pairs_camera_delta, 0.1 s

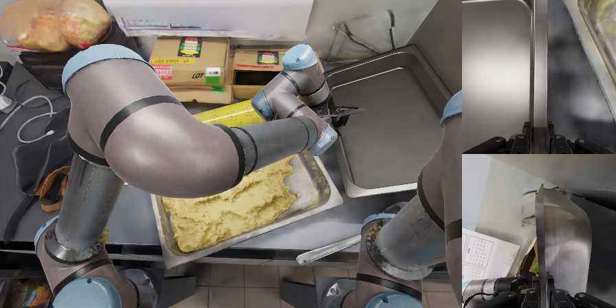R 514 68 563, -31 -69 65, 38 54 75, 10. L 332 -69 784, 56 54 63, -83 28 49, 20. Camera 769, -3 -44 -90

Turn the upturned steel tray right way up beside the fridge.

R: position x=+11 y=-1 z=+11 rotation rx=-4.1 ry=+1.2 rz=+6.9 grip=+14 | L: position x=+7 y=-5 z=+3 rotation rx=+0.5 ry=-2.2 rz=+1.2 grip=-20
